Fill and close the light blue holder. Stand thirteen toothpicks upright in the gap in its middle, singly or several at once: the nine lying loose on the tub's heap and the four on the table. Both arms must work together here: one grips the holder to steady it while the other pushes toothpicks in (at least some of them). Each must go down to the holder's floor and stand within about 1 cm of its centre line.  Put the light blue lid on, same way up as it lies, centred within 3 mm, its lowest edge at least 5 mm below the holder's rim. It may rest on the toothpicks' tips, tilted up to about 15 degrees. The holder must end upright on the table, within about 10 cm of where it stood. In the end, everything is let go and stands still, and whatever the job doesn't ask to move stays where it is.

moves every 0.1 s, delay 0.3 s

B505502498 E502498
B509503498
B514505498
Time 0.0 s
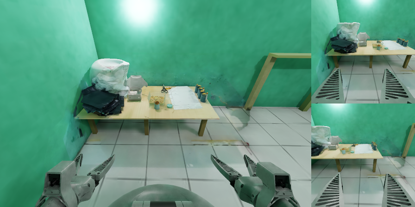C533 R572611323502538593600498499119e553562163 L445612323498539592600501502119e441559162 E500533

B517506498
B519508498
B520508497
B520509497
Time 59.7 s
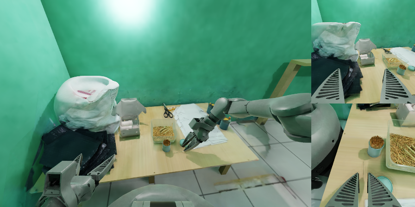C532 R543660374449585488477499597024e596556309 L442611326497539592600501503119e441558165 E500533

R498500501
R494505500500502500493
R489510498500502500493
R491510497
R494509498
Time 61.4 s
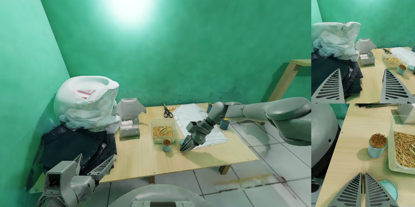C532 R539665373448585489478499598007e594558308 L442611326497539592600501503119e441558165 E500533

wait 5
R499501501
hold
hold
hold
hold
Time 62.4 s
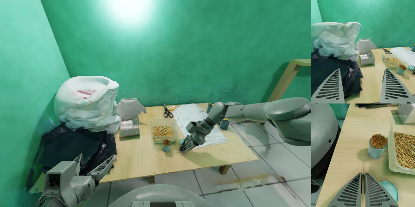C532 R539665373448585489479499598008e594558308 L442611326497539592600501503119e441558165 E500533

R499501500500501500492
R499501500500500500492
hold
hold
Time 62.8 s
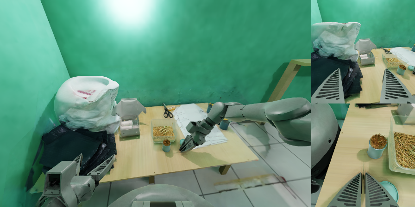C532 R539665373448585489479499598004e594559308 L442611326497539592600501503119e441558165 E500533

hold
R500498499
R500495499
R499490502
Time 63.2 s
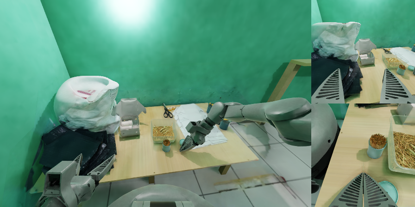C532 R539665373448585489479499598000e594559308 L442611326497539592600501503119e441558165 E500533

R501487507
R502487506
R501487505
R501492503
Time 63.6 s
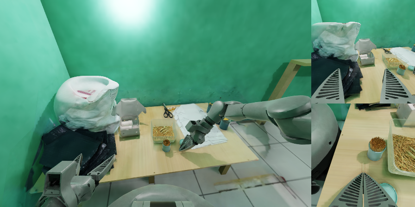C532 R538663373448584489478499598000e595557309 L442611326497539592600501503119e441558165 E500533

R502497502
R502499500
hold
hold
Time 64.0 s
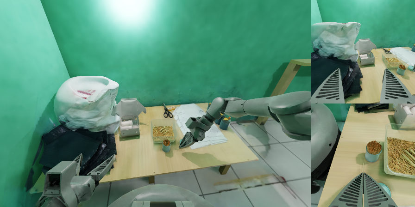C532 R538659375448585489478499598000e595555310 L442611326497539592600501503119e441558165 E500533

R502500501
R502500501
hold
hold
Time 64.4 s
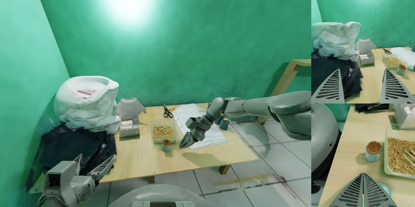C532 R538659374448585489478499598000e596554310 L442611326497539592600501503119e441558165 E500533

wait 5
R500498500
R500497500502498500500
R498494500505496501500
R498492500507494502500
R498488500509492503500
R498488500510491503500
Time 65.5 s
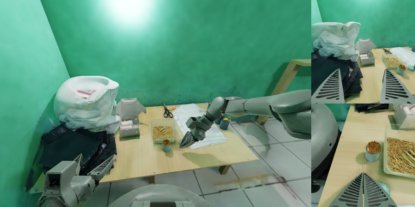C532 R538658375448585490477498597000e597553309 L442611326497539592600501503119e441558165 E500533

R497487500510491502500
R496487500510491502500
R495486501511490502500
R496488500511490502500
